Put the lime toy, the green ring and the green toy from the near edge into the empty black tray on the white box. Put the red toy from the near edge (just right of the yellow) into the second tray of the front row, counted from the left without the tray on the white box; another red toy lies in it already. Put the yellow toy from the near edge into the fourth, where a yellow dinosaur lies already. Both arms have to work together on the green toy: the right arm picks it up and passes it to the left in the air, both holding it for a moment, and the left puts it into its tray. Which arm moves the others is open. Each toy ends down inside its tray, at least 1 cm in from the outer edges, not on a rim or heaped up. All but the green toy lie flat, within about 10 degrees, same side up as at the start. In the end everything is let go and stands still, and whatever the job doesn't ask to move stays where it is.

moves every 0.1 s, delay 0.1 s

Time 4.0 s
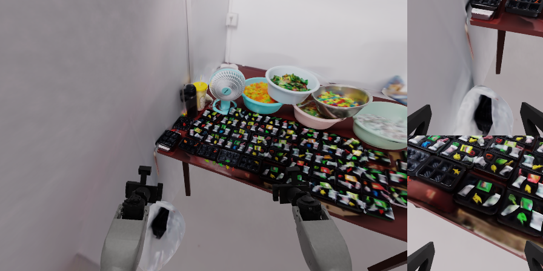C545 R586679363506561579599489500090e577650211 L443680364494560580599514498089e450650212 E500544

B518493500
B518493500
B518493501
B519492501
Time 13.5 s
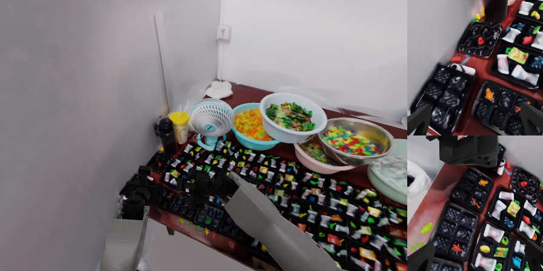C544 R484677354438573529499462592090e588643255 L443682368493560580599514499089e452653216 E500544

R508527476499477479500e511484527
R517526481500479479500e511484525
R525526484500482478500e511484523
R530524488499484478500e510484522
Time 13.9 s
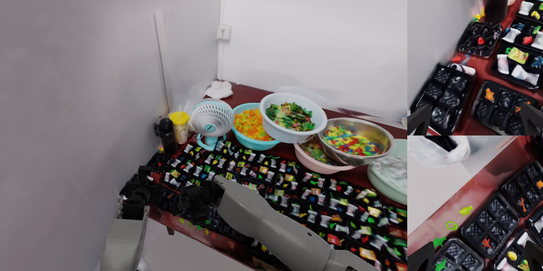C544 R486689341457590509458471586090e591637265 L443682368493560580599514499089e452653216 E500544

R532520492499486480500e509485520
R533515497500488481500e508486517
R533512499500489483500e508487515
R530510500500491486500e507489512
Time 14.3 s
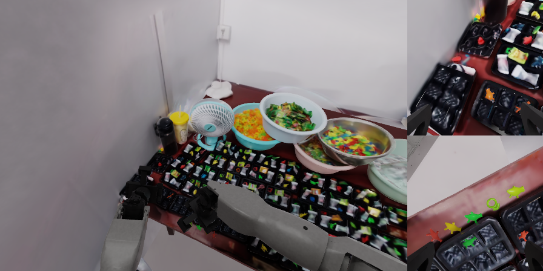C544 R499699336483599501435488575090e595632271 L443682368493560580599514499089e452653216 E500544

R526507501500494488500e506491510
R520504502500496491500e504493507
R512501503500497495500e502496505
R505499503e501498502
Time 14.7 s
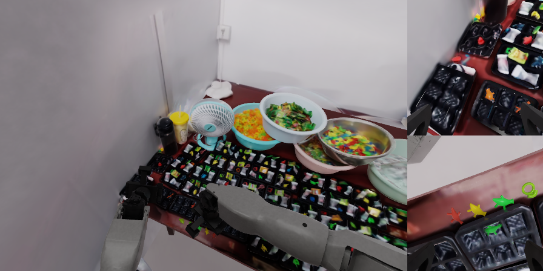C544 R507702335498600499428499569090e597629275 L443682368493560580599514499089e452653216 E500544

R502500501
R502500500
hold
hold
hold
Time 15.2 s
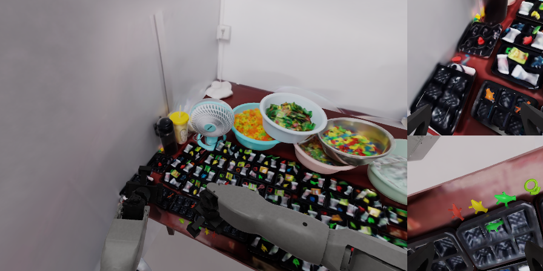C544 R508702335499600500428500569090e597629275 L443682368493560580599514499089e451653216 E500544

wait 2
R502501500500497500495 L507504497498503500495
R504502499500493500495 L513509494497506500495
R508503498500489500491 L521515489495511499491
R510503498501487500491 L524518486494513499491
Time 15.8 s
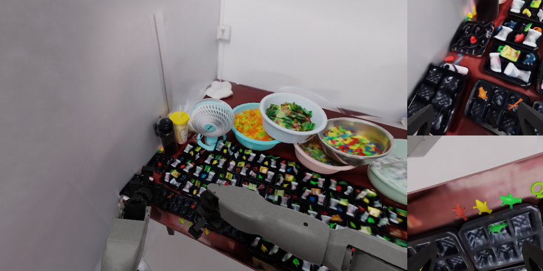C544 R510703335500600499423501563083e598629275 L448683367498561579599513492083e450653215 E500544

R508502500501491500491 L514516488495509501491
R507503498500490500491 L514517488494509501491
R507504497500487500491 L521519486493511500491
R506504497501490500491 L518516488495510500491
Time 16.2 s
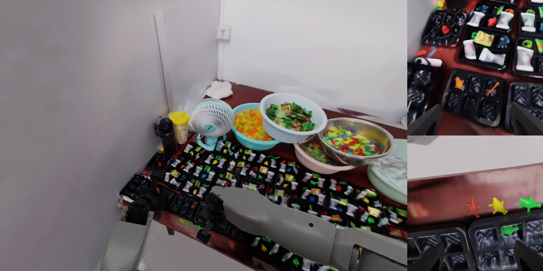C544 R514705333501600499413501550068e601627275 L457690362511567573597511476068e444652214 E500544

R504508497501493501491 L516516489495509500491
R503513495500494501491 L520518487494512499491
R501512494500495500491 L518515489495510500493
R499510496500498500491 L518510490497506501500
